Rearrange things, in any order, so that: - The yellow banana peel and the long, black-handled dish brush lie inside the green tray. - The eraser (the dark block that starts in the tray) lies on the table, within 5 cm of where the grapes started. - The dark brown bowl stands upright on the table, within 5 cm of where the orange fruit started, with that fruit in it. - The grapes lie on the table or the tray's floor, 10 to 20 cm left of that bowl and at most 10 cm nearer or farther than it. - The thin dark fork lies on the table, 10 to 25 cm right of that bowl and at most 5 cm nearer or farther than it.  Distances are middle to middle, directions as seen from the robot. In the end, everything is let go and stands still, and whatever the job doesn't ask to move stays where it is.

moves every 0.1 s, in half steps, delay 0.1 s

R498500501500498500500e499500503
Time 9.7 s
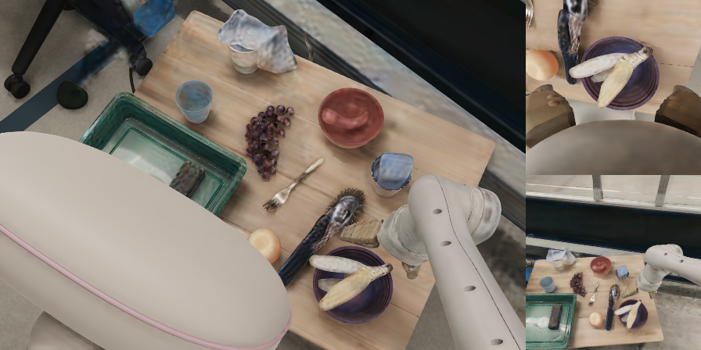C565 R553790346475597503413476543131e547673265

R492502510502490499500e501502509
R484506520503478498500e503504519
R473508529505468497500e503506531
R462512538505458497500e502508541
R453514546505450497500e503510550
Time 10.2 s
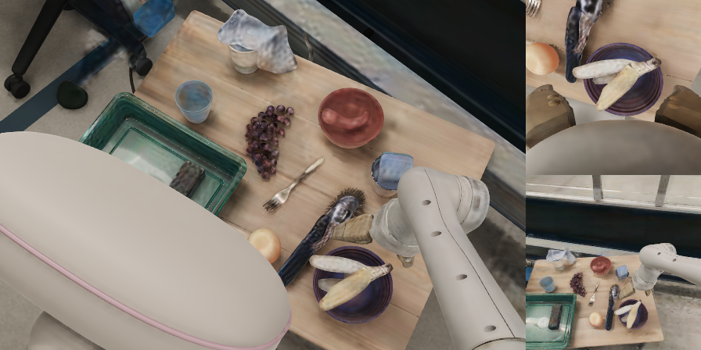C565 R550791351477597501406477526131e547674270

R445514551507442496500e501512558
R438516556508434495500e497512563
R431516560508430495500e494514570
R422518561508424497500e491516576
R415518563508420497500e488516578
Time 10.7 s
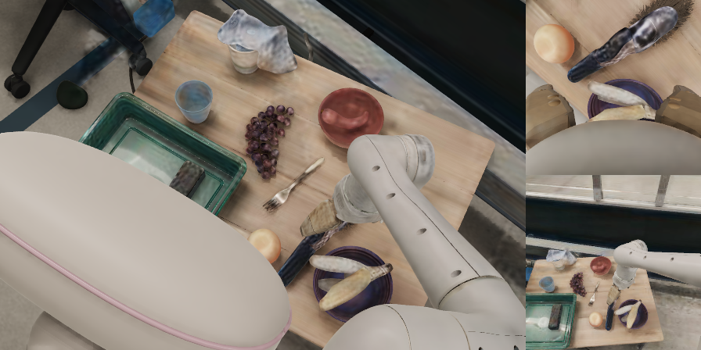C565 R536795364483598496407482467131e547677285

R409520562510418496500e483516582
R402520562510414496500e478516582
R399520557508414497500e474518583
R392518554509412499500e470518583
R392518549509412499500e466518581
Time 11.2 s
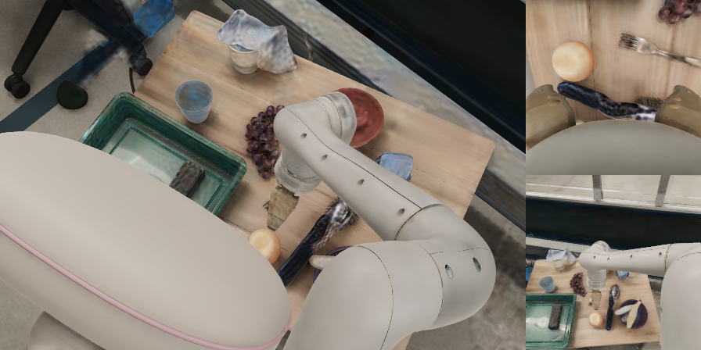C565 R512799379491599494459491409131e542681305

R391518545506416498500e460518579
R391516540506418498500e458518576
R389516534506420498500e457518570
R394514527506424498500e456518565
R399514523504428500500e456516561
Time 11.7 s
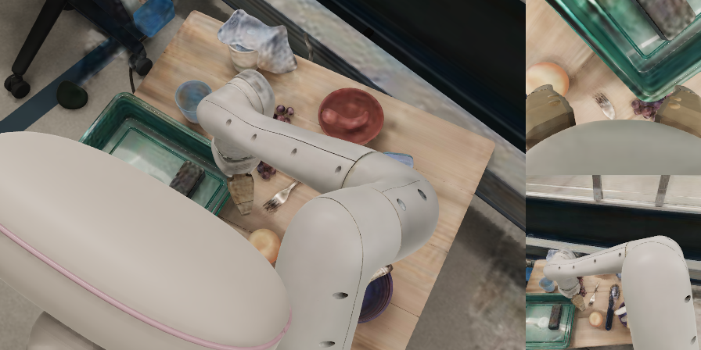C565 R486803390497600496535497406131e532685324

R406512519504434500500e454516555
R412510515503440498500e457514548
R424508510502448499500e462512541
R433508507503456501500e467512535
R448508504502466499500e474510526
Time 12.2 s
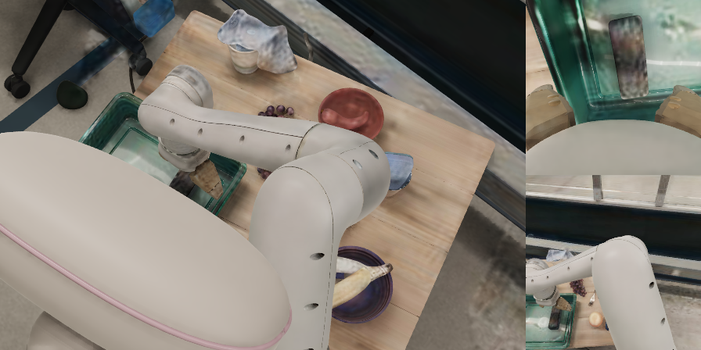C565 R464805394499600499579500439131e522688336

R461506501502476499500e480508520
R475504502500486500500e487504513
R490502499500494500500e494502506
hold
hold
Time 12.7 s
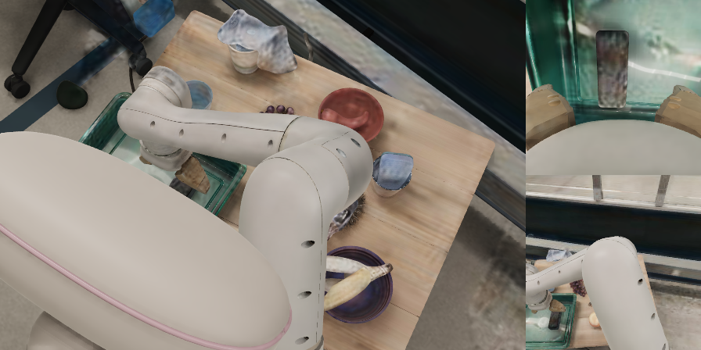C565 R457806395500600500588500452131e518689340

hold
hold
R500514500500500500460
R502526499500502500460
R501530497498502501460
R502530499500502500474
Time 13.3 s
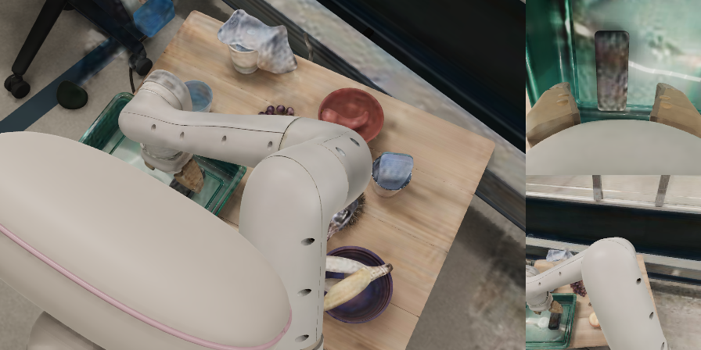C565 R457809395500600500588500452090e518691341

R503530501500502500487
R502530499
R502530499
R501532497
R500528500
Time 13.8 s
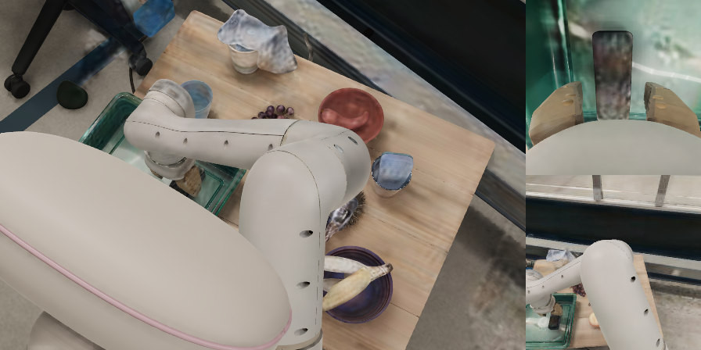C565 R458817395500600500587500451071e518694343

R500526500
R500524500
R499524498
R499520498
R500518500
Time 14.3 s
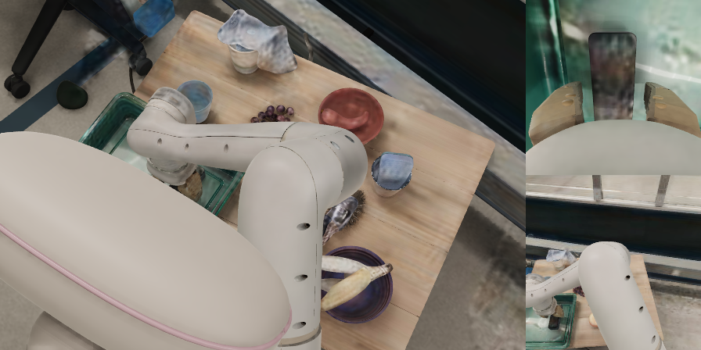C565 R458823394500600500587500451071e517697346

R500510500500502500460
R500504500500502500460
R500500500500500500460
R500500500500500500460
R500500500500500500460
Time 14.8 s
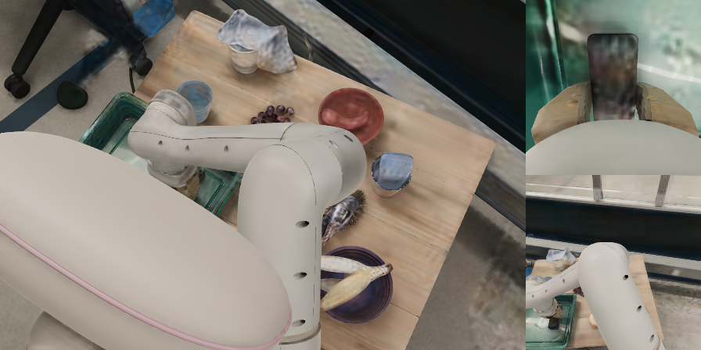C565 R458824394500600500587500451047e517698346

R500500500500500500460
R500494500
R500488500
R501480502
R501472502
R499470503
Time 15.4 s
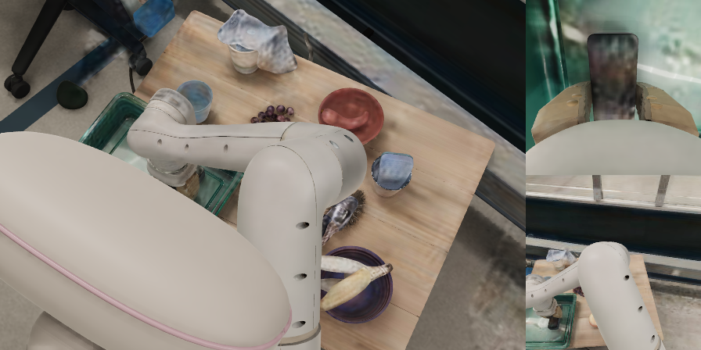C565 R458822394500600499587500451047e517697346

R500470504
R500470504
R500468504
R499468503
R499468503
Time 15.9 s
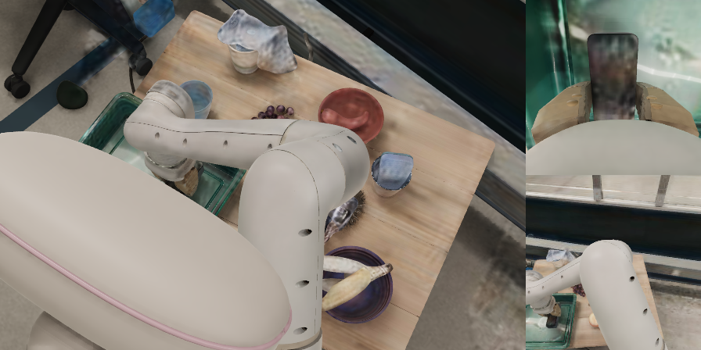C565 R458816394500600499587500451047e517694343

R500468504
R500470504
R502470503
R501468502
R500468504
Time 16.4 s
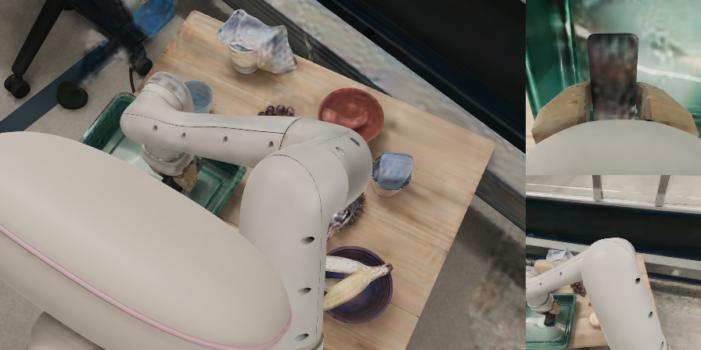C565 R458809394500600499587500451047e518691340

R500470504
R499470503
R499468503
R499478503
R502490503
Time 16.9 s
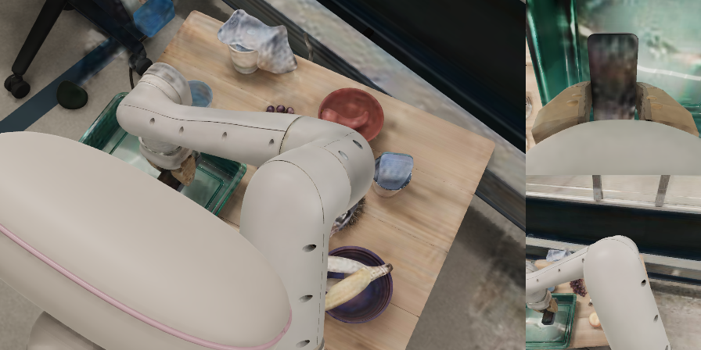C565 R458803394500600499587500451047e518688338

R501496502
R501496502
R501496502
R501496502
R501496502
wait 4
R517498504500504500490e508500495
R563494514500516500490e534504479
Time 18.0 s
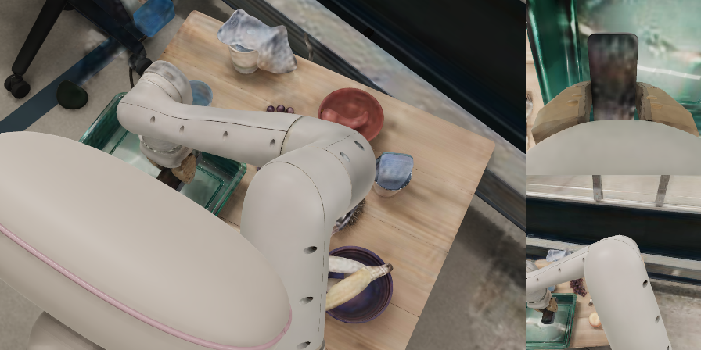C565 R458802395500600500587500450047e520688336

R629488525502534499490e566508454
R694486522500550500490e595514429
R742484506500562500490e610518405
R776484480500568500490e614520381
R789484448500570500490e607522366
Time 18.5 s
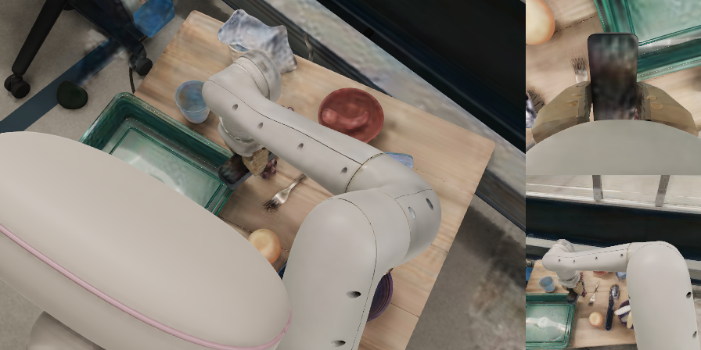C565 R501797398500600501562501422047e538690320

R783484416500570500490e595522358
R757486395498566501490e577520359
R717490387498558501490e558518374
R661494399498544501490e539514400
R595498433500528500490e522510437
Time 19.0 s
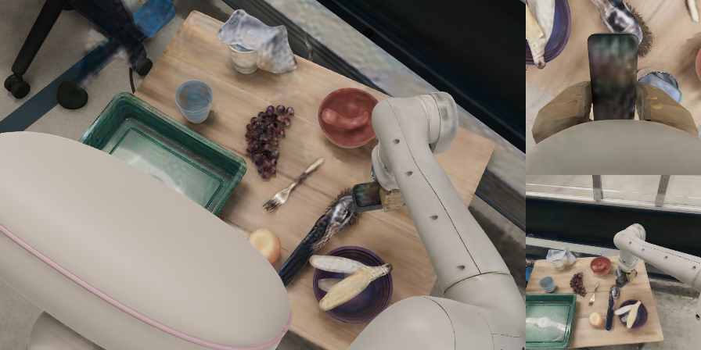C565 R564792376500600500511500401047e558694288

R537504472500512500490e508506476
R504506495
R498504501
R498504501
R498504501
R497504499
R499504498
hold
R500514500
R500524500
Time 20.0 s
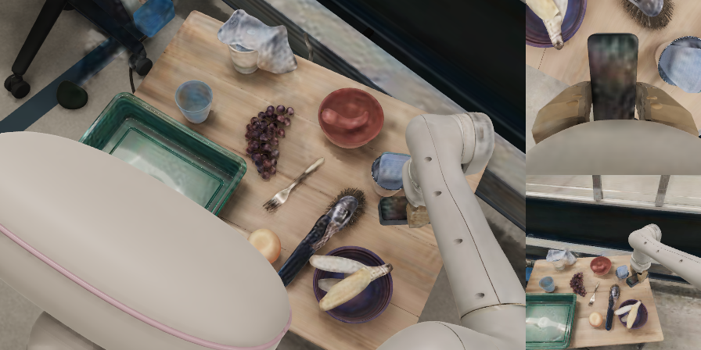C565 R573792370500600500503500400047e560695281

R500530500
R499528498
R499528498
R502528499e499498510
R502530499e499498510
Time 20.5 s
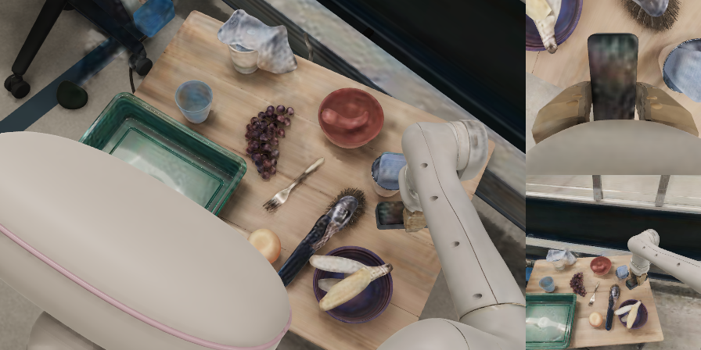C565 R573799370500600500503500400047e562698283

R502526499
R500526500
R499530498
R499530498
R502528499
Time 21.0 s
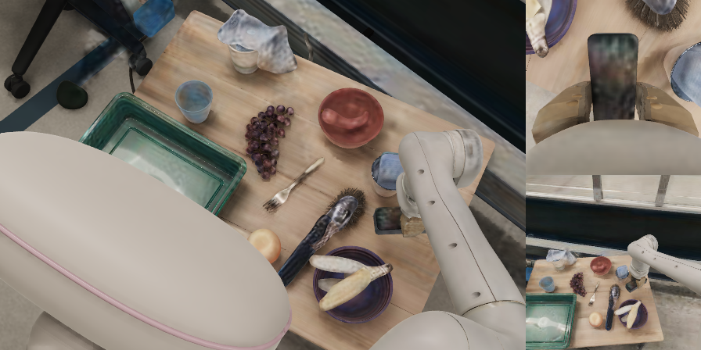C565 R573806370500600500503500400047e562700284

R502528499
R500528500
R499530498
R499530498
R499530498
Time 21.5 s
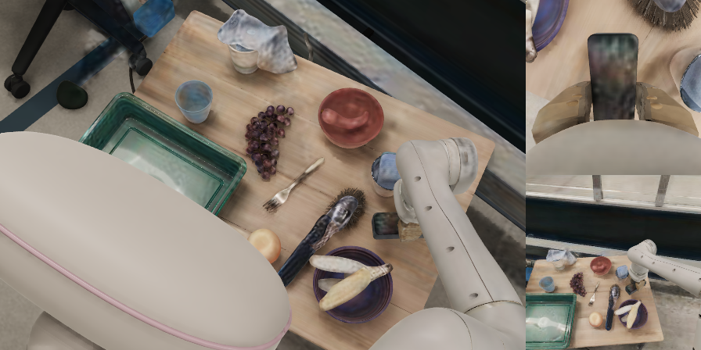C565 R573813370500600500503500400047e564703286

R500528500
R500528500
R500528500
R499530498
R499530498
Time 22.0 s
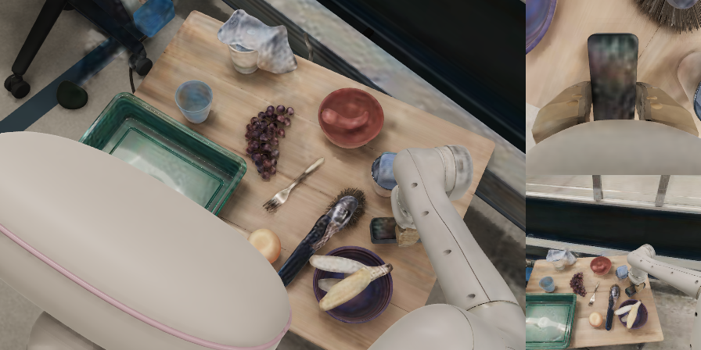C565 R573820370500600500503500400047e565706287

R499524498
R500518500
R500512500
R500510500
R500504500500500500518
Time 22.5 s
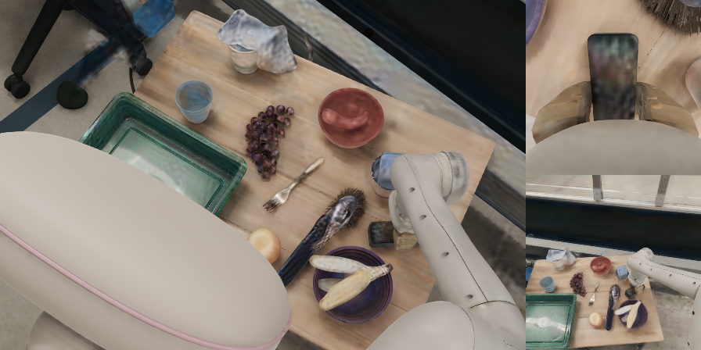C565 R573825370500600500503500400047e566709289

R500502500500500500518
R500500500500500500514
hold
hold
hold
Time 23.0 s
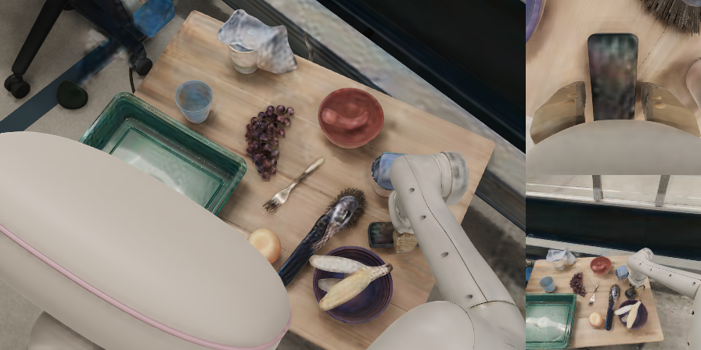C565 R573825370500600500503500400063e566709289

hold
R500494500
R500488500
R501478502
R501470502
R502466503
R502466503
R503468501502500499482
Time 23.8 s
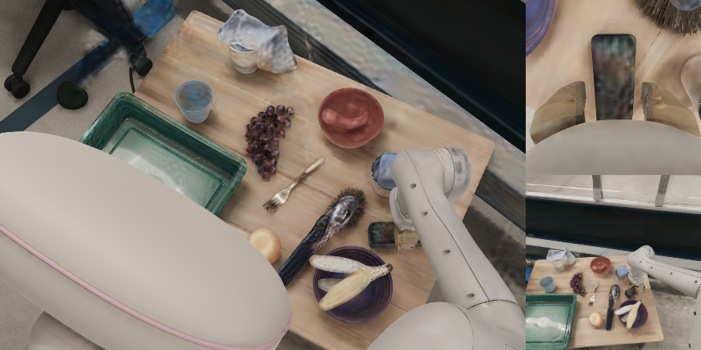C565 R572821370500600499502499400063e565706288

R503468501502500499482
R503468501500500500491
R503468501
R501466502
R501466502
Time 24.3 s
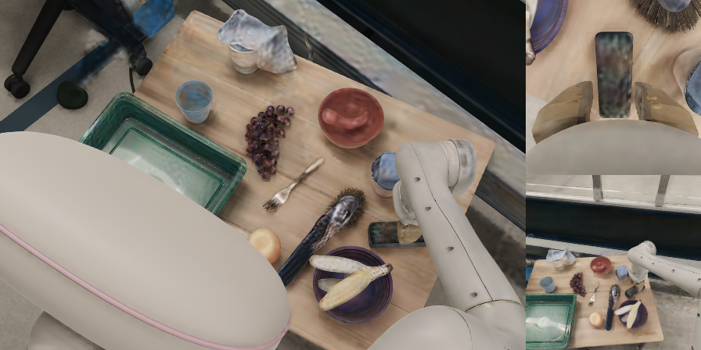C565 R573814370500600499502499400046e564703286

R501466502
R503466501
R504478502
R504490502
R502496499
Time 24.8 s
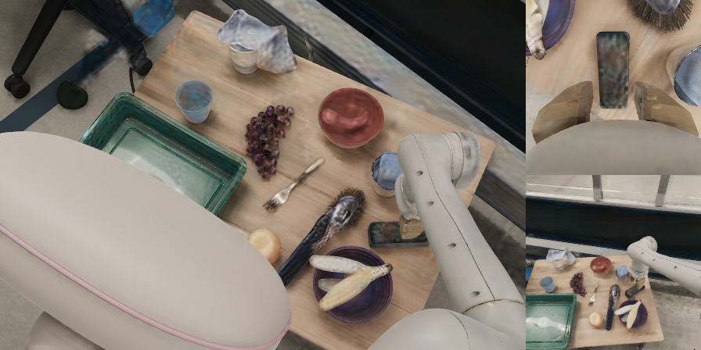C565 R573808370500600499502499400046e562700285

R502496499
R502496499
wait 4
R492498491502496499500e498492489
R471494469503486501500e491474470
R450492439503478501500e482454450
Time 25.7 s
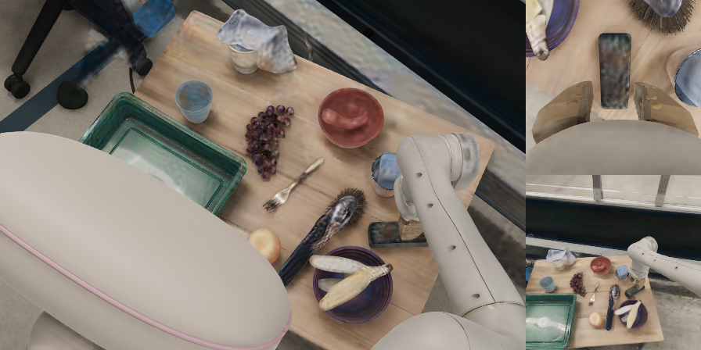C565 R571807369500600500505500400046e562698283

R438492414500474500500e476442435
R437494400499474498500e471440431
R447498408498478497500e471448438
R468498435499486498500e479466459
R487498472500494500500e489486483
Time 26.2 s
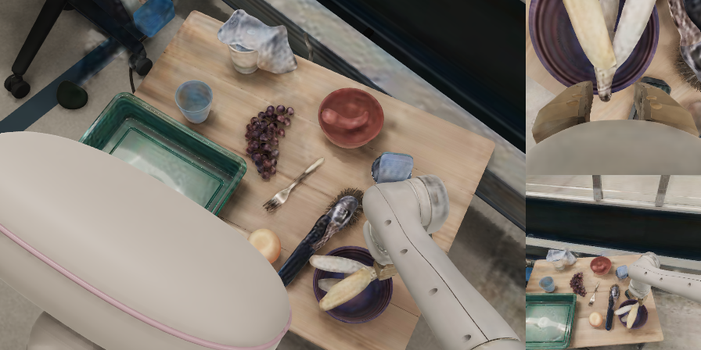C565 R556806348500600500526500403046e556686269

R498500494
hold
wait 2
R498512501
R500524500
R499530498
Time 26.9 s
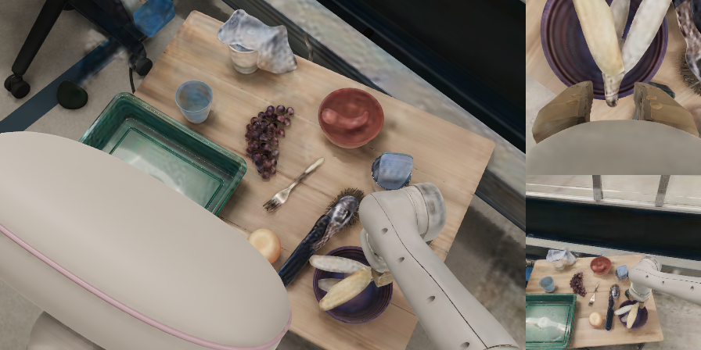C565 R556807346500600501528501404046e555685267

R499530498
R499530498
R499532498
R499526498
R499520498
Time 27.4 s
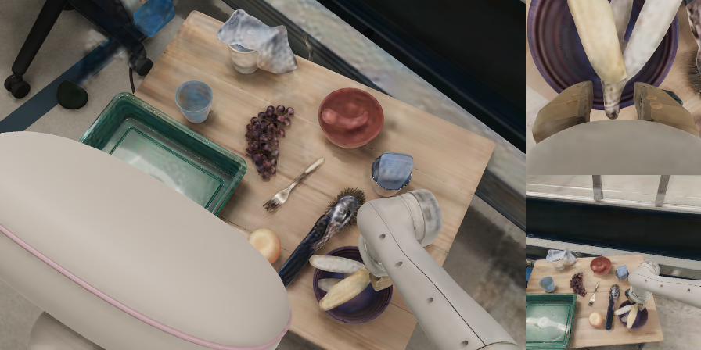C565 R556814346500600501528500404046e557688269

R500512500498502501460
R500508500498502501460
R498504501500500500470
R497504499500500500474
R499502498500500500475
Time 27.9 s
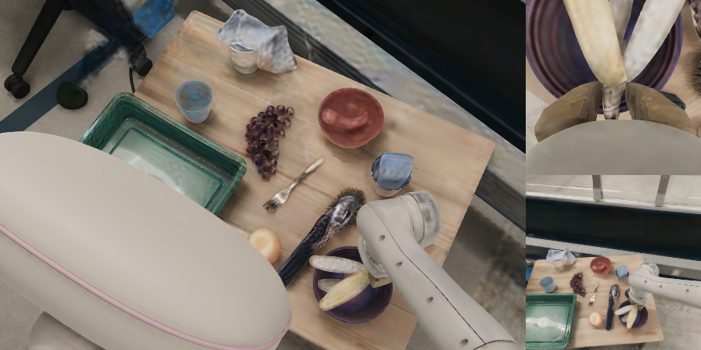C565 R556815346500600500528500404026e558689270

R499502498500500500475
R499496498
R499490498
R500480500
R501470502
R504466502
R504466502
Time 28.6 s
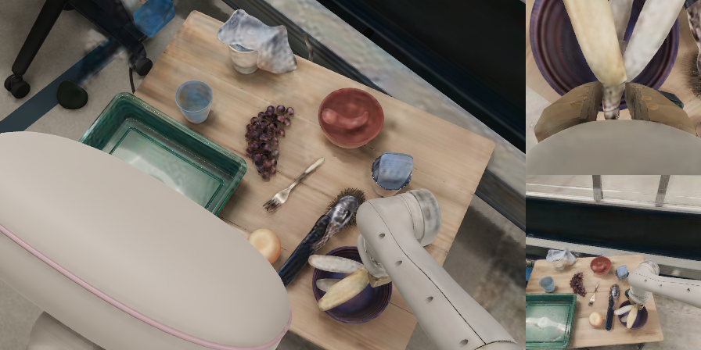C565 R555812346499600500528500404025e557688269

R504466502
R502466503
R505466504
R505466504
R504466502
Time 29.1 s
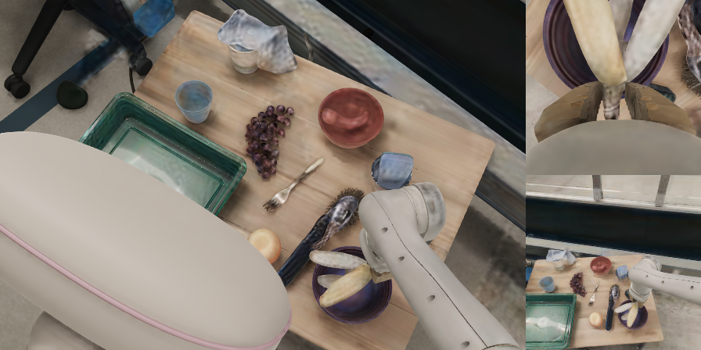C565 R555805346499600500528500404025e555684267

R502466503
R504466502
R504466502
R504478502
R502488503
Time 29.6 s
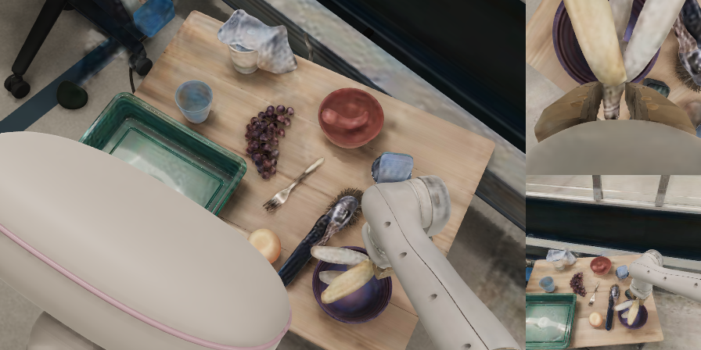C565 R555799346499600500528500404025e553682265

R501494502
R501494502
R503496501
hold
hold
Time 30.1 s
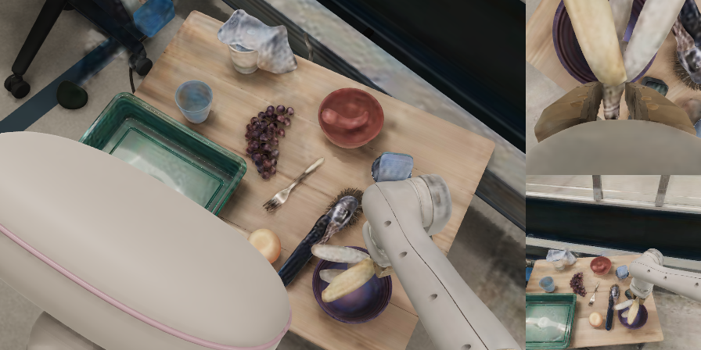C565 R555798346500600500528500404025e552681266

hold
R497500507e501500509
R485498526497494499490e501502528
R469498552497486499490e502506556
R450502581497480499490e500510583
R431504598496476500490e496514606
R409504614496470500490e485516626
R389504624494466499490e471518641
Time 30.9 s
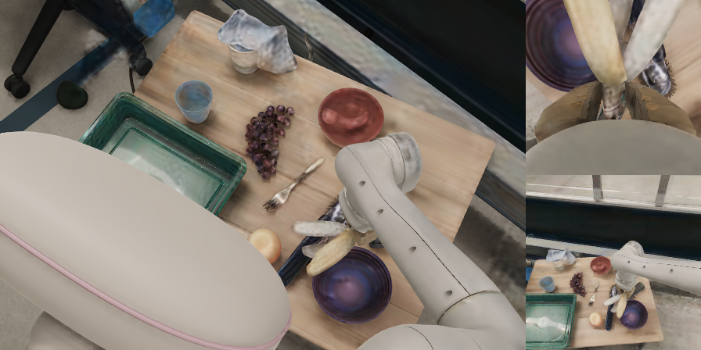C565 R544797363501600497542497409025e551683283

R366504629493462497490e455520654
R345504629493458497490e438522660
R326504621493458497490e419522660
R310506610494458494490e400524657
R298506596494456494490e384524649
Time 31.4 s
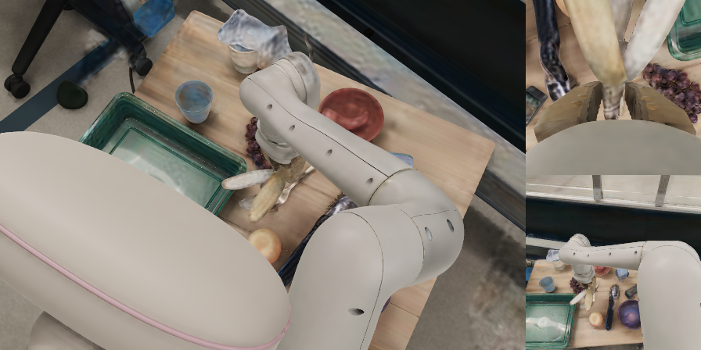C565 R508796395505600493569491429025e536687320

R289506578494456494490e369524634
R290506561496460493490e362524618
R295508542496462493490e355522601
R307508524496464493490e358522582
R322506510496468493490e368520564
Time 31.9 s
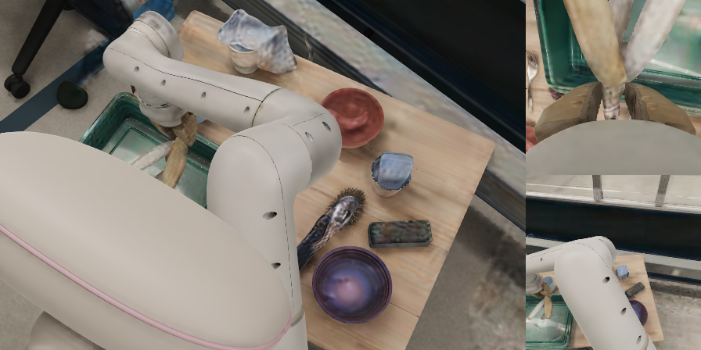C565 R457796411514599492589484458025e504693350

R346506500497472495490e382518549
R374506495497476495490e401514534
R410506493500484496490e426512521
R445506495501490497490e455508512
R480504498e480504506
